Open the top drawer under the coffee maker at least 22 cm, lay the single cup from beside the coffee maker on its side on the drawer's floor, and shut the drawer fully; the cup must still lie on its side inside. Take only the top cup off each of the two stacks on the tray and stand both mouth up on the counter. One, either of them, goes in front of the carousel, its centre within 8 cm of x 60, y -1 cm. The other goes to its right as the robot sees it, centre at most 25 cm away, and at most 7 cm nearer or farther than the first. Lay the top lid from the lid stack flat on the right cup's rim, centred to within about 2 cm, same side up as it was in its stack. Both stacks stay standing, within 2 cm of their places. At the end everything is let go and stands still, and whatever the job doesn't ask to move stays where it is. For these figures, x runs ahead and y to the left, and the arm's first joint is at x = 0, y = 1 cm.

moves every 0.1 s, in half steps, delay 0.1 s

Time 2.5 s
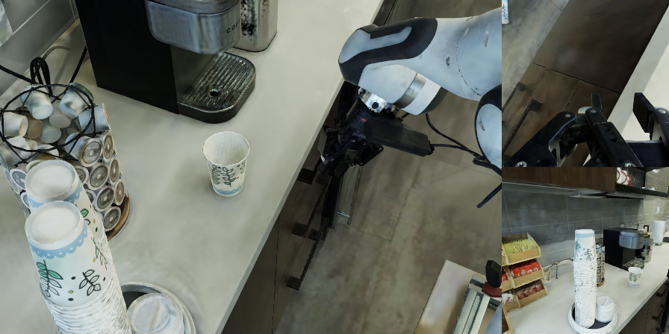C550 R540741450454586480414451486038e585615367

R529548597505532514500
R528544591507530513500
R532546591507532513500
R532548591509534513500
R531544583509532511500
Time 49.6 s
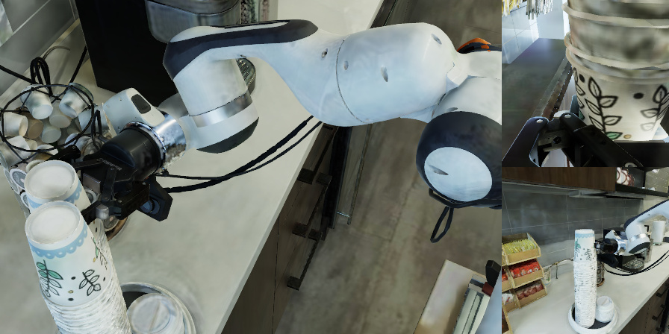C550 R436658367449474418585500447074e565622370

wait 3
R502484500
R502466500
R502436502
R502412502
R504390500
R504378502
R506374503
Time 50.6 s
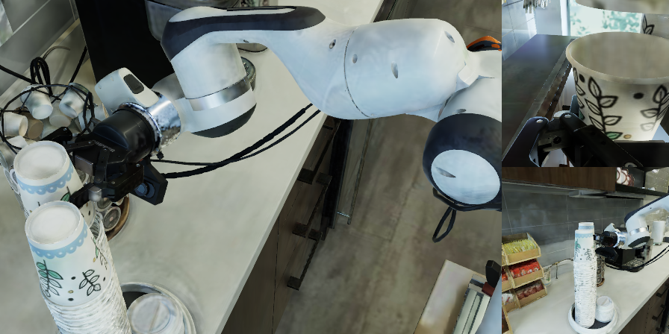C550 R436647367450475417585500448074e567620369

R505376507
R503412506
R503446508
R503476508496504500490
R501490508494504501490
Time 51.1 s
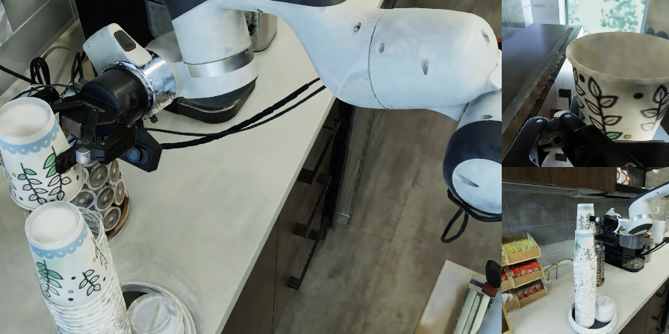C550 R436631367450476417586501448074e570617364

R501492510494504501490
R501492510494504501490
R501492510494504501490
R501492510494504501490
R501492510494504501490
R501494508
R504498504
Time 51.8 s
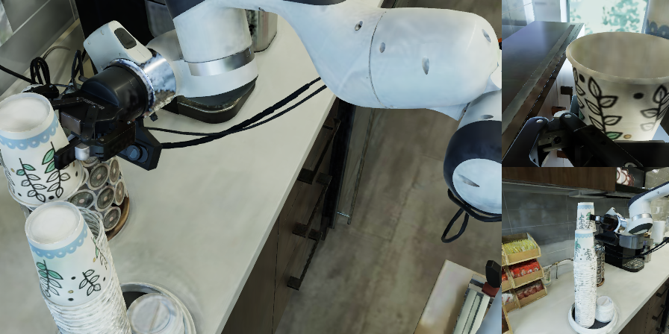C550 R436630368450475418585500448074e570617364

hold
R504502496
R504500496
R504500496
R504500496
R504500496
R504500496
R504500496
R504498496
R504498496
R504498496
R514488517489502489490
R527478539478502478490
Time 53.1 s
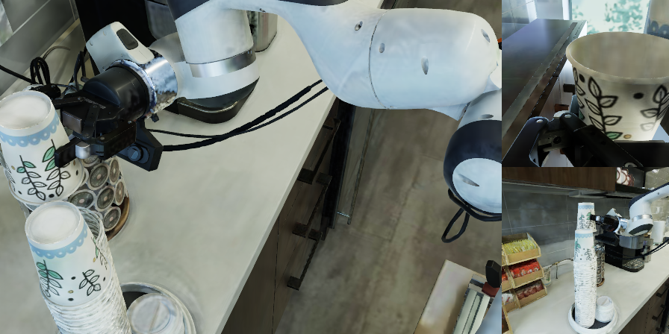C550 R436630369449473419585499447074e571617364

R539474558469504467490
R548472567463504463490
R552478565461502462490
R555486561459500462490
R555496555457498462490
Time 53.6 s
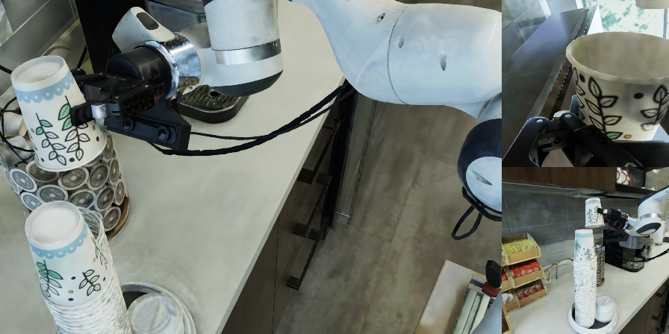C550 R441626381440469426580472447074e575615362

R556506551457498462490
R556516549457498462490
R556522547457498462490
R556532543457498462490
R556538541455496462490
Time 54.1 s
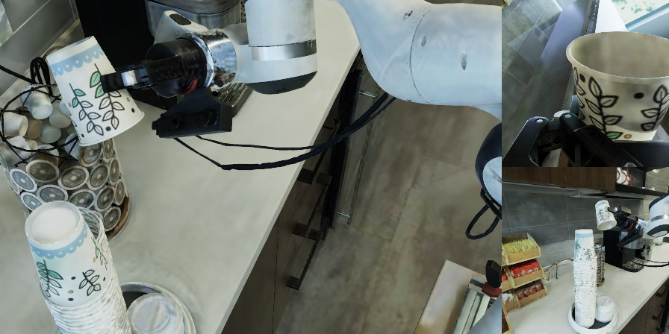C550 R449629392431466436568440458074e579613359

R557548539455496462490
R557552539455496464490
R555556539455496464490
R555556539455496464490
R555556537455496464490
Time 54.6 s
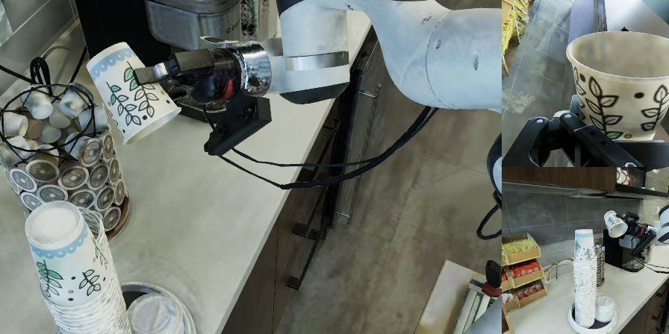C550 R458640402423468446550417478074e583612357

R555558537457496462490
R553560537457494460490
R551562535459494460490
R549564537460494458490
R547568536460494458490
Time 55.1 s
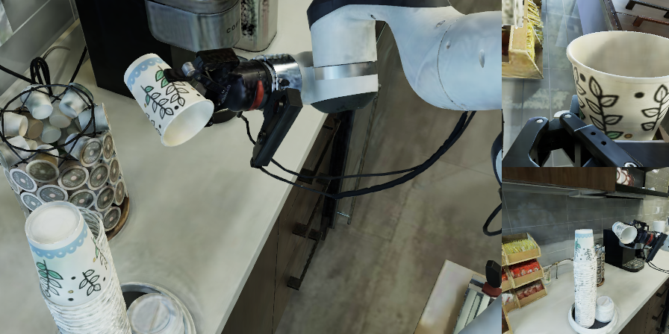C550 R467651411416471454531405504074e585612358

R545570538460494458490
R543572538460494458490
R539576540458496456490
R534580543458496456490
R532584543458496458490
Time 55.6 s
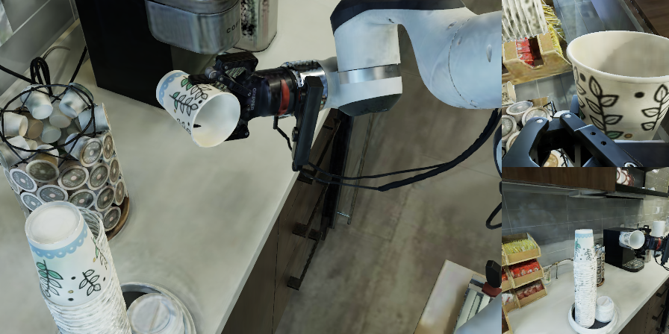C550 R476664419410480461508405529074e586612359

R530588545456494458490
R526592547455494460490
R524596548455496460490
R520596550455496460490
R518596550457496460490
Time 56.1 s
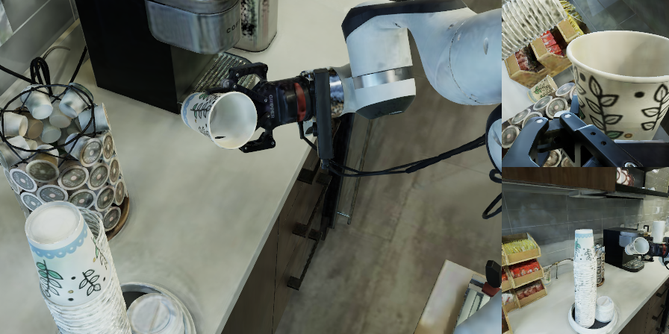C550 R482679427407491465487417555074e586613363

R509570539469494469490
R506570541469494469490
R506576545467494467490
R505564537474494472490
R506572541470494471490
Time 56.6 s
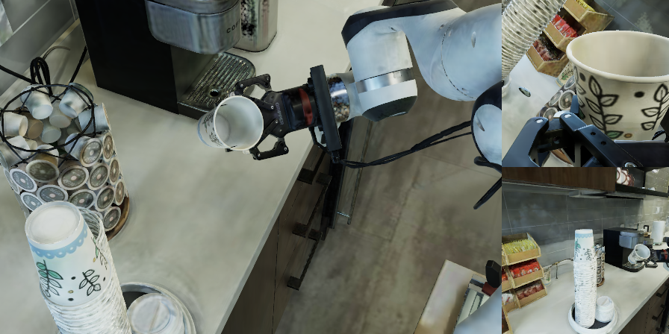C550 R485690432406500467475433570074e585615369

R508580545467494469490
R505566539472494473490
R506574543470494471490
R508582545467496467490
R507568539472494471490
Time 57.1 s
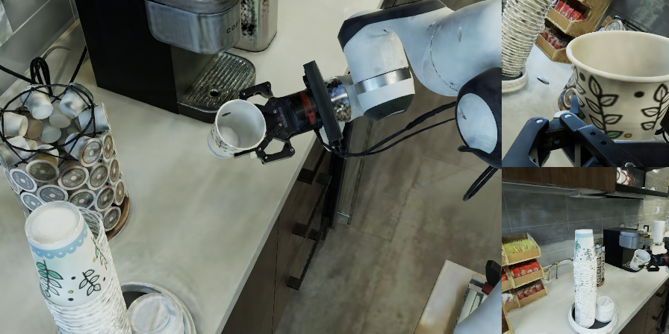C550 R488702439406509467467453582074e583618376

R508574541471494469490
R510582545467494467490
R507570539472494473490
R508578543470496471490
R508584543469496469490
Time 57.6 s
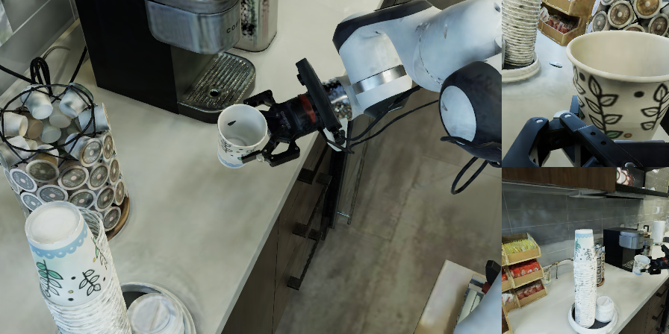C550 R491713444408517465462475589074e581623383

R507572537472494471490
R505572533478494476490
R501570528482494478490
R502568524484494480490
R500556520487494485490
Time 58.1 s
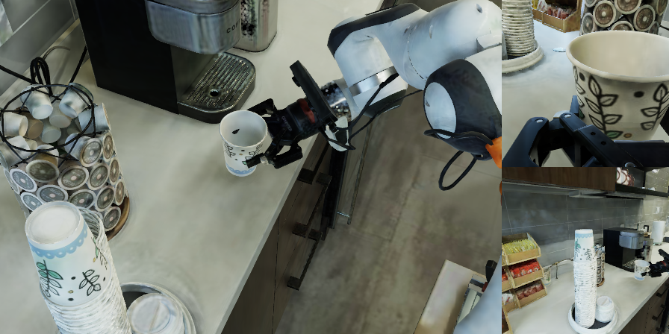C550 R493724449410522463461493592074e579628389

R499552514493494487490
R497546510495492489490
R497544508497492492490
R497542506499492492490
R497540506499492492490
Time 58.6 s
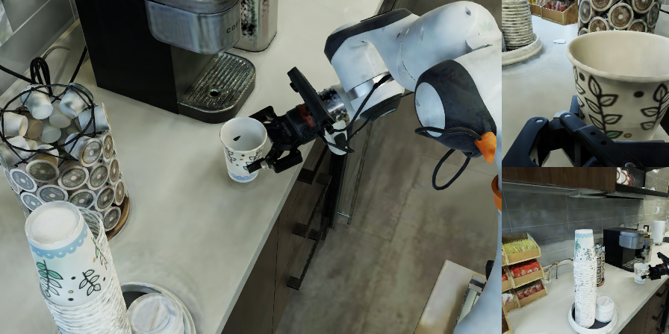C550 R493729450410523462461498592074e577631393

R497540506499492494490
R497540506501492494490
R498534504501492494490
R498530504503492494490
R498524504503492494490
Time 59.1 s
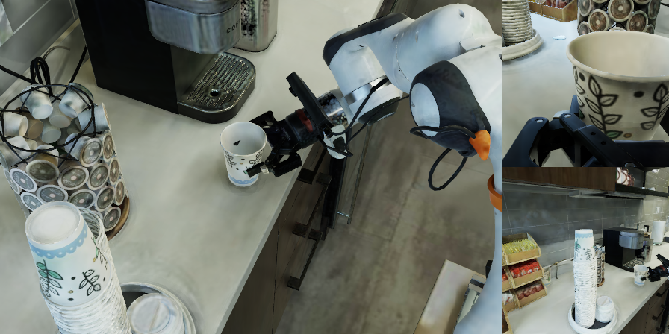C550 R493733451411523462461500592074e577633395

R498520504503492494490
R498520504503492494490
R498520502503492494490
R498522502503492494490
R498522502503492494490
R498522502503492494490
R498522502503492494490
R498522502503492494490
R496518502502494496490
R496514502
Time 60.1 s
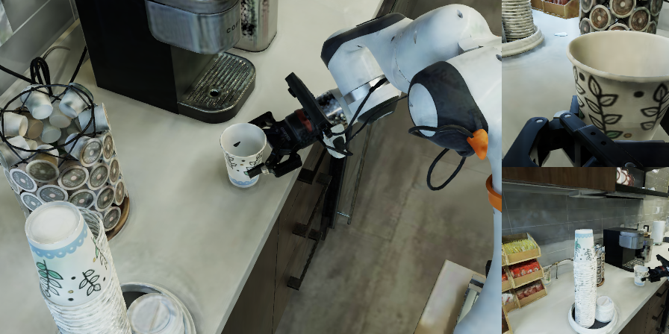C550 R493735451412525460459500591074e576634396

R496508502
R500504500
hold
hold
hold
R500500498500500498514
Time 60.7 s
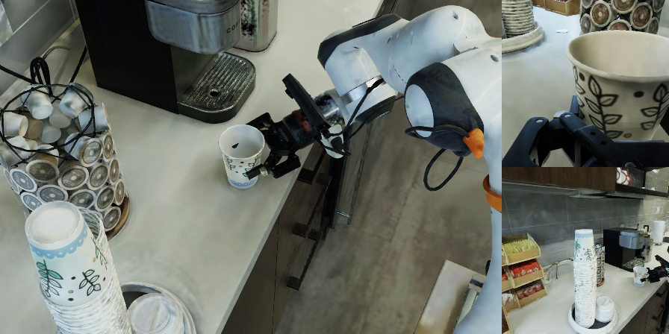C550 R493736451412525460458500591074e576635397

R500500498500500498514
R500500498500500498514
R502500498500500498508
hold
hold
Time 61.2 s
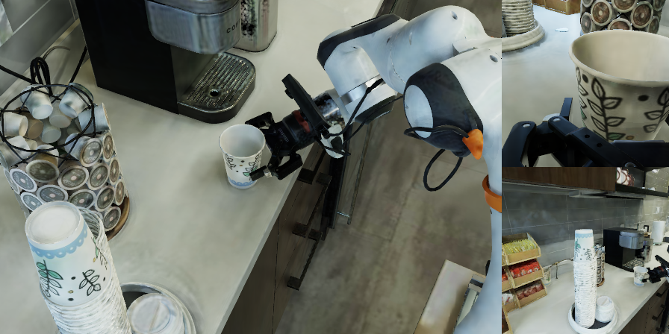C550 R493736451412526459458500591088e576635397

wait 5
R527490511
R552482523
R552480523
R562466526
R570458526
R562442520500494500500
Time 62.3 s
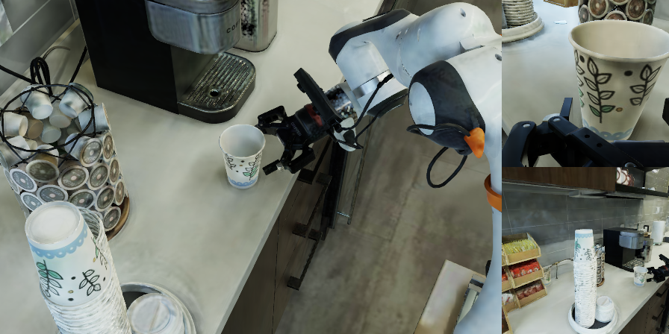C550 R500736456413529461459499591088e577634396

R551428515505492494500
R518404498513488485500
R492384481520484478500
R471372469527482470500
R459370464531482465500
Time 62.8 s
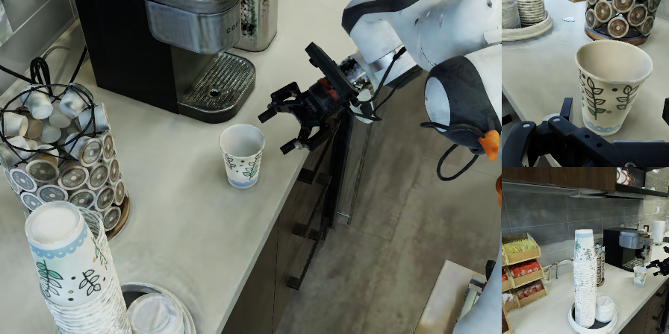C550 R507723458418539458453496588088e581628391

R455372460535484463500
R457376460535484463500
R460382456535486463500
R462386456535486465500
R460392450535486465500
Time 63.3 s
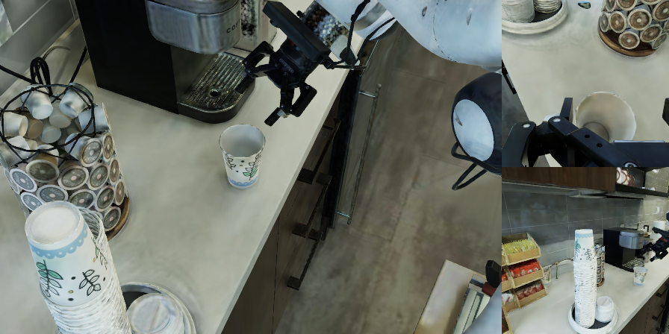C550 R498699452436566461441489580088e582617372

R459394446537486467500
R457398440537488467500
R456400436539488467500
R456402430539488467500
R457402426541488470500
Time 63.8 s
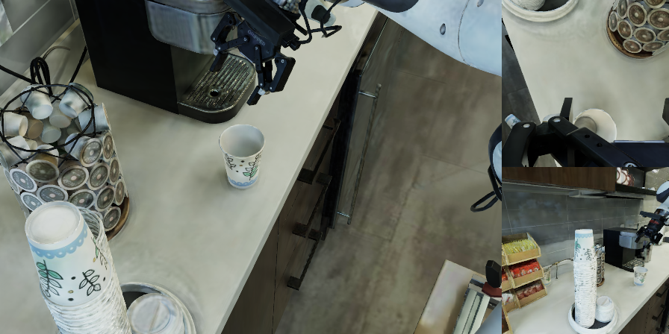C550 R490678442456587476431484570088e585612358

R457404424541490470500
R457406422541490470500
R457408420541490470500
R459410418539488467500
R461412416539488467500
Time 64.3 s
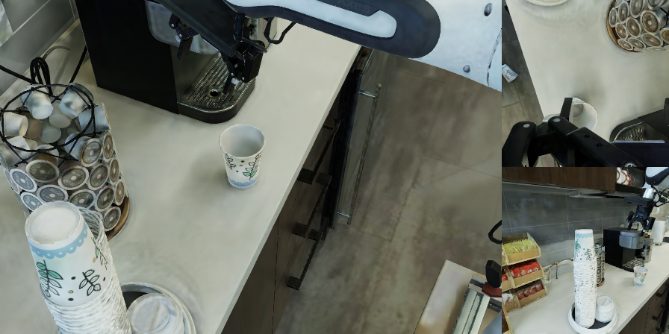C550 R481657428474597502423478560088e587610348

R463412418537488465500
R461418418537490467500
R461424418537490467500
R455436420539490469500
R453446421539492469500
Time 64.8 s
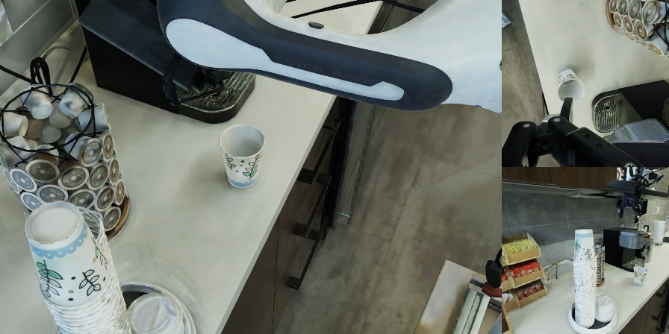C550 R474639411490595530415476547088e585610344

R453460423539492471500
R455470426537492473500
R465484445526494480500
R467492443526496480500
R467494441530496481500
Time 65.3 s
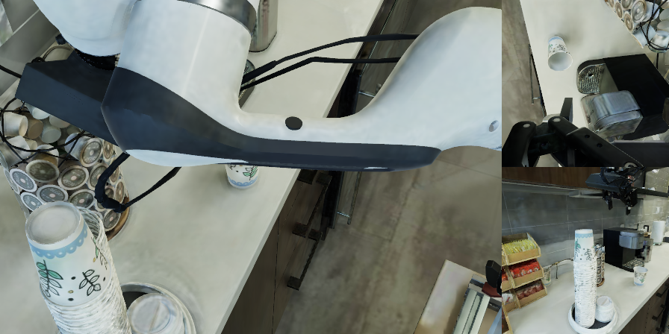C550 R467629396499584555410476536088e578612343

R474500449524496482500
R470506437526494484500
R470508433530494483500
R479510448526496484500
R476514438530496485500
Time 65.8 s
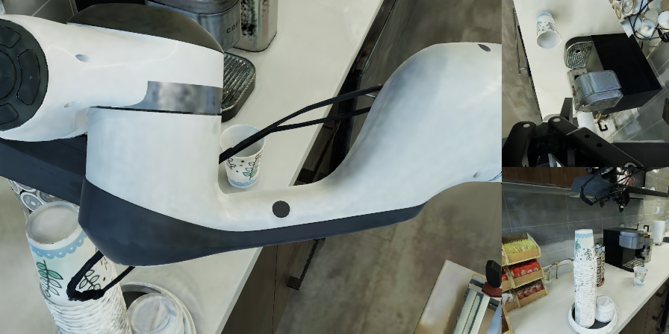C550 R461626385501570572407474526088e574613341

R474516433534496483500
R481518446528498484500
R478520438530496485500
R478518434534496483500
R485518448530498485500
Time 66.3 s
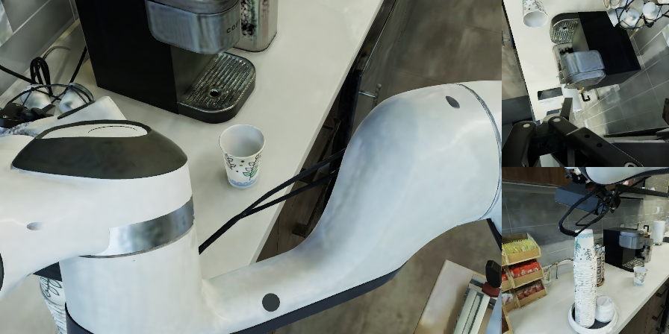C550 R456625373500555584405474518088e569615339

R482520438532498483500
R478518434536498483500
R483518448530500485500
R479524440534498483500
R478524436538496483500
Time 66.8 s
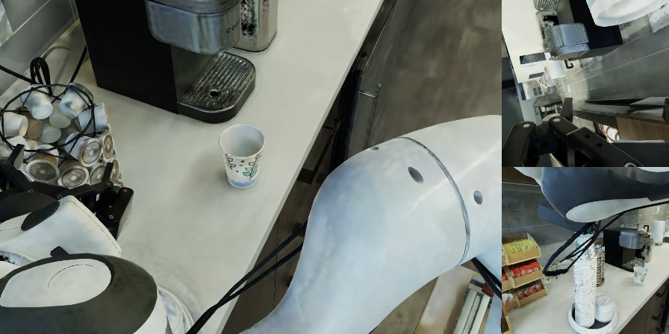C550 R451624359498532595403475506088e561618335

R486522453530498485500
R491538449532496483500
R495550447536494481500
R501568450542490482500
R506586452544488482500
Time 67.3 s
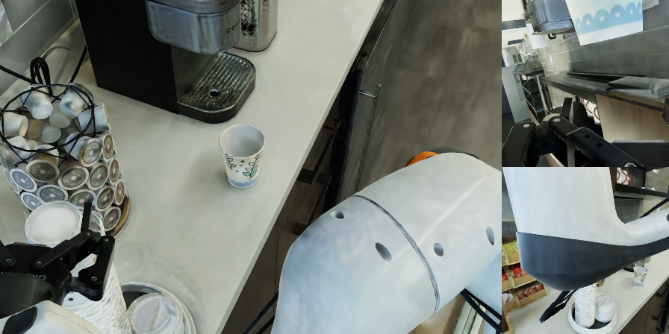C550 R447626349494514599402479497088e556621332

R513582467538490483500
R522584480533490485500
R525584486532490485500
R529586491531488487500
R526566496527490488500
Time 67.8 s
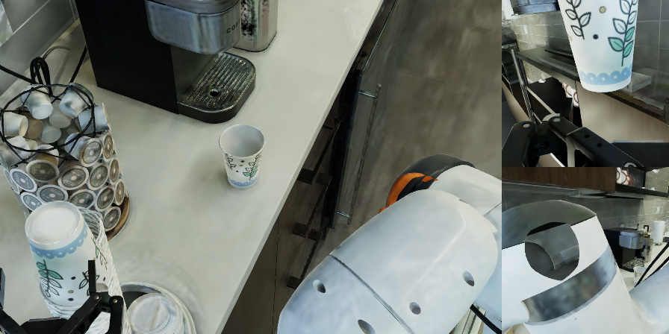C550 R446640340484494598402487483088e556621331

R526558498525490488500
R526548502521492490500
R524542502519494490500
R522538504517494491500
R520532504515496491500
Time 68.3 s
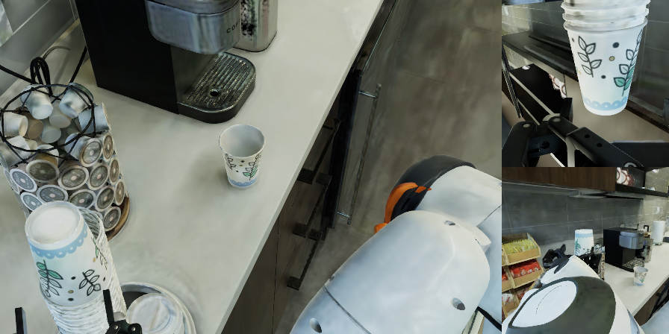C550 R448653336475482595404493474088e556621330

R520526506513498491500
R517522508513498493500
R517520508511498493500
R515520507511498493500
R515520507511500493500
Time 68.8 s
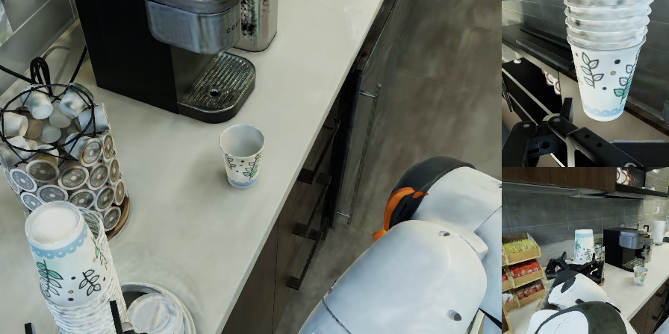C550 R449657335471477593405496470088e556621330

R515516507509500493500
R513510509509502493500
R513506511507502495500
R511504511507504495500
R511502511505504494500
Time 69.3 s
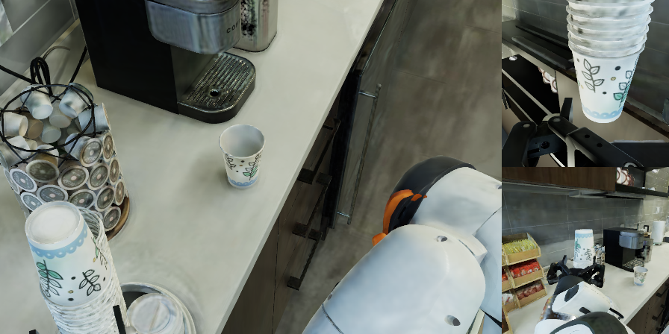C550 R450659334469475592405497468088e556621330

R511502511505504494500
R511502511505504494500
R511502511505504494500
R511502511505504494500
R511502509505504494500
R511500507504504496500
R510498505
R508496503
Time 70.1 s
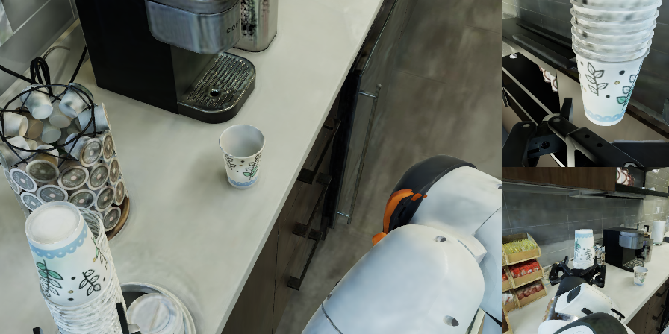C550 R450660336470474592405499469088e556621330

R506496501
R506496501
R504498500
hold
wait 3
R492490521
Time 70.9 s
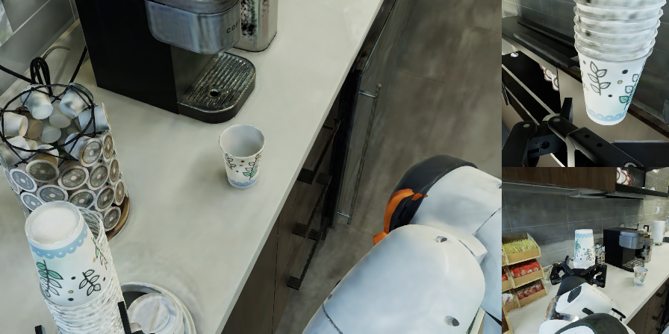C550 R451660336471474592405499469088e556621330

R480482544
R472478562
R468480569
R468486559
R474490548498494498500
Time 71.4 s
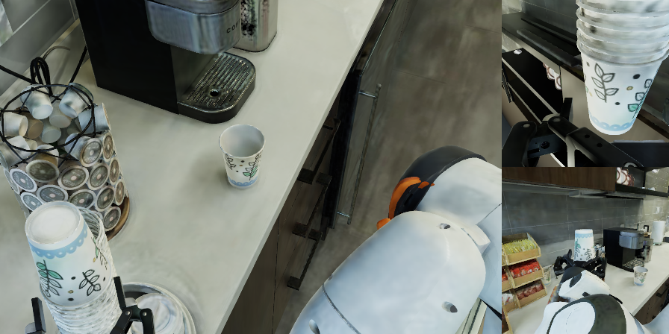C550 R449656344473473592404499472088e557620332

R477492536498494496500
R479494530498494496500
R480496526498494498500
R482498522498494498500
R482500520498494498500
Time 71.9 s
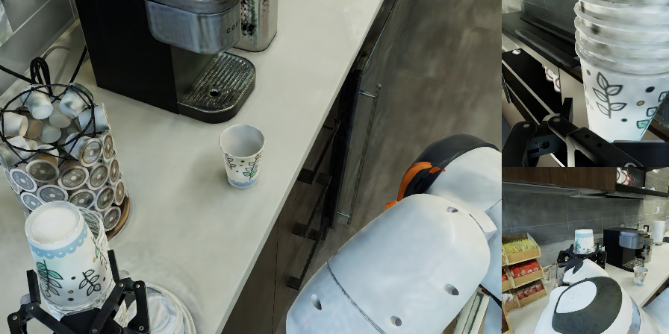C550 R447654351473473592404500472088e559619333

R482500520496494498500
R480500520496494498500
R480498520498494498500
R483500514498494498500
R485502511498494498500
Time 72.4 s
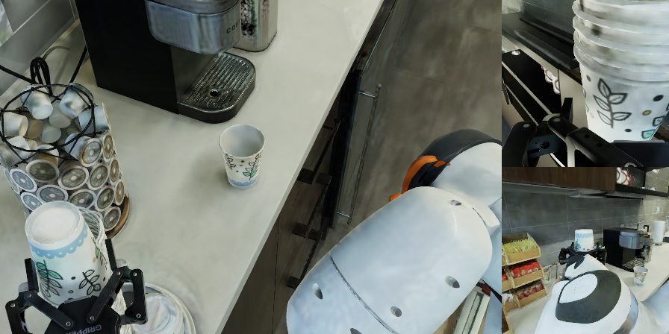C550 R446654353473473592404500472088e560619334

R486504505498494498500
R486504503498494498500
R486504503498494498500
R486504503498494498500
R488504503498494498500
R490504503
R494502503
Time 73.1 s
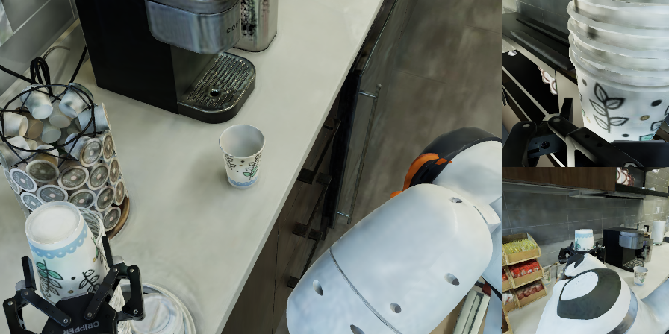C550 R445654354472473592404500471088e560618335

R496502502
hold
hold
hold
hold
hold
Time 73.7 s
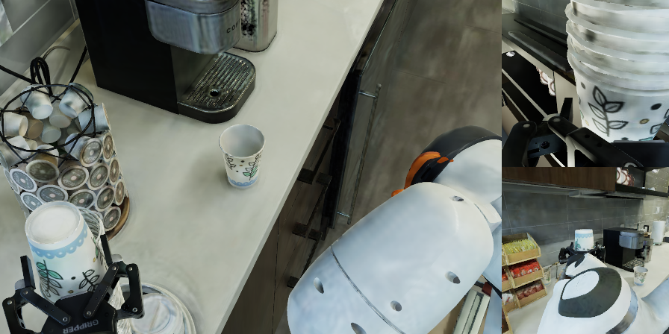C550 R444654355471473592405501470088e561618335

hold
hold
hold
R500500498498500500460
R500500498498500500460
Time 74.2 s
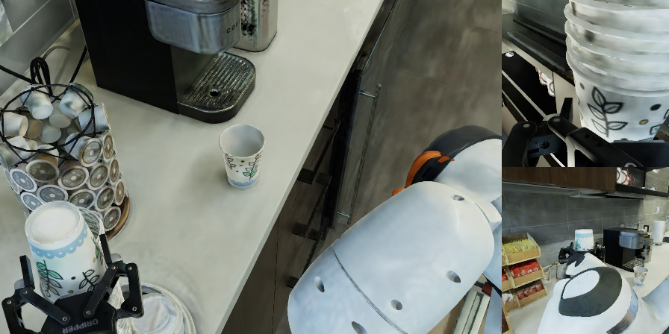C550 R444654355470474592405501470086e561618335

R500500500500500500460
R500500500500500500460
R502502500500500500460
R500500500500500500460
hold
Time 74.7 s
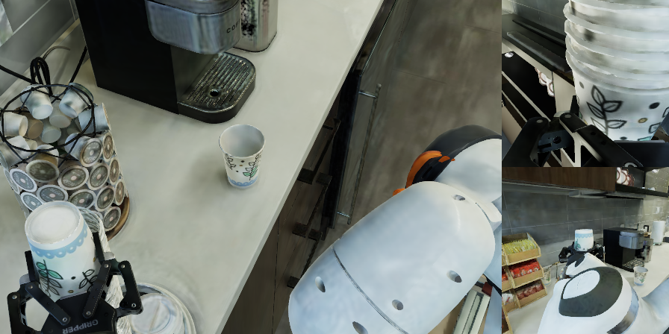C550 R444654355470474592405501469074e561618335

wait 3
R500484500
R500466500
R500438498
R500414498
R500398496
R498390496
R498388496
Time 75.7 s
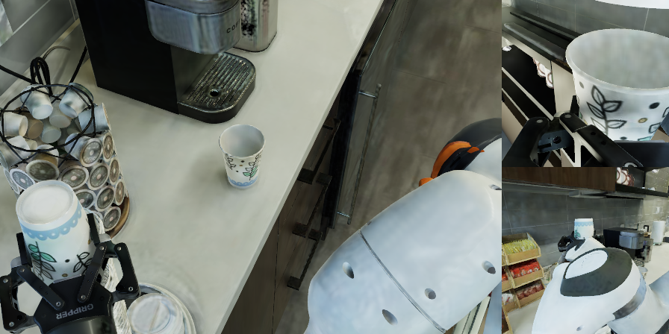C550 R445642354470473591405501469074e566616334

R496390496
R496424500
R494458501
R492488503
R489504505
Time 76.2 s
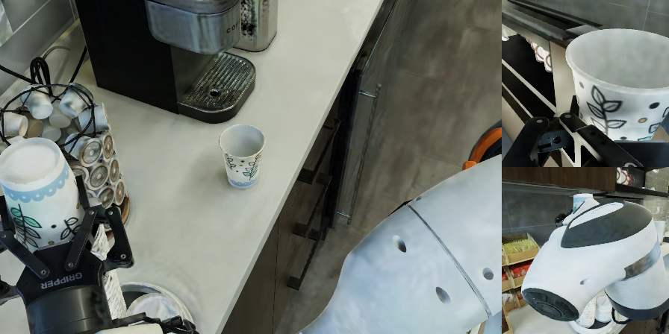C550 R446625353469472591405501468074e573613334

R489506505
R489506505
R490506503
R490506501
R492506501
R496504502
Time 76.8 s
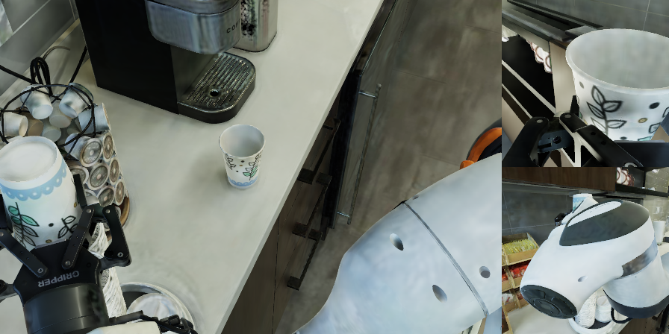C550 R445625353469473591405501469074e572614334

R498504502
hold
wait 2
R524482506505502486490
R545464514513504471490
R566450520518502457490
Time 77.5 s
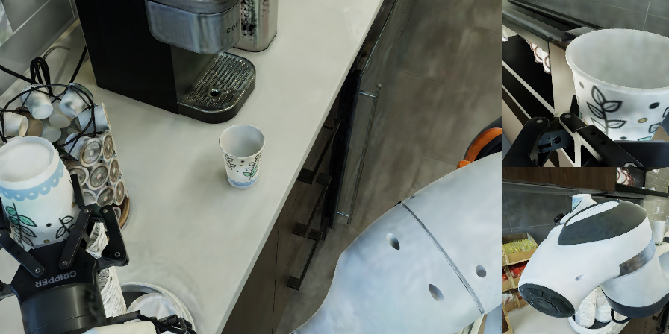C550 R444625354469473591405504469074e573613334

R586442526522502452490
R596450531525500450490
R599464533527500448490
R593484537527500448490
R589500540527500448490
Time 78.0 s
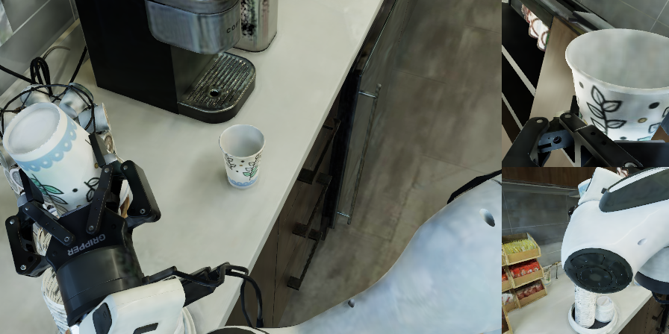C550 R453615357462472588410536473074e590610333

R580518543525500448490
R574530543525500446490
R566544544525500446490
R560554544525500448490
R554562545525500448490
